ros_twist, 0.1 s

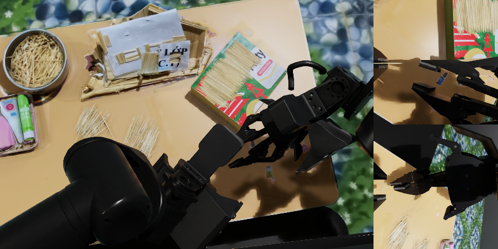R 262 -68 101, -28 81 -52, 95 33 0, 17. L 233 -7 74, 23 -30 -93, -78 -63 1, 0. Camera 154 28 1013, 19 -3 -98, -16 -99 0

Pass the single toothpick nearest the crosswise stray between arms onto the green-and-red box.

right_twist: {linear: {x: -0.008, y: 0.019, z: -0.009}, angular: {x: 0.00, y: 0.00, z: 0.00}}
right_gripper: {position: 0.017}
left_twist: {linear: {x: 0.008, y: -0.010, z: 0.030}, angular: {x: -0.01, y: 0.04, z: -0.46}}
left_gripper: {position: 0.000}
